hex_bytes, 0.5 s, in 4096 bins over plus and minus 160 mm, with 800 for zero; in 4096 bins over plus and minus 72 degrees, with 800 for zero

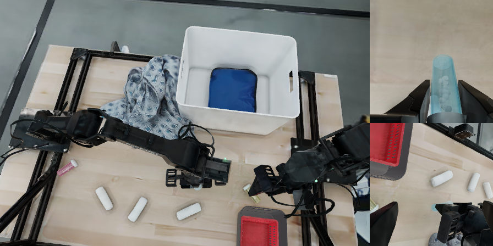R 208 655 63, -55 77 -33, -80 -60 -5, 77. L 56 820 99, 17 96 -22, 99 -17 1, 25. Camera 873, 1 93 36, 100 -2 0

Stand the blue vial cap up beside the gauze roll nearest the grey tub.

8008008008008008000607BB7B67FB83B765775D9F
